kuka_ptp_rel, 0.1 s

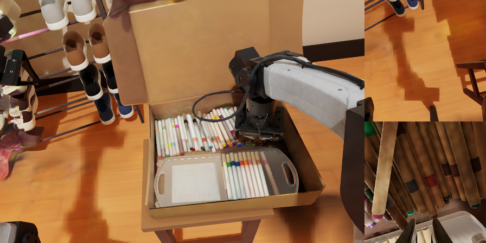R joints 28 110 86 -57 8 29, 361 -147 55, 19 -5 -98, -4 -100 5, 16. L joints 14 78 99 -84 5 10, 279 361 279, 47 3 -88, 4 -100 -1, 98. Camera -35 -98 589, 60 21 -77, 20 -97 -11

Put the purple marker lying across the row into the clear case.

R: PTP_REL {A1 -0.01, A2 2.95, A3 3.74, A4 -0.91, A5 0.36, A6 1.18}
R: GRIP(15.0)
L: GRIP(98.2)
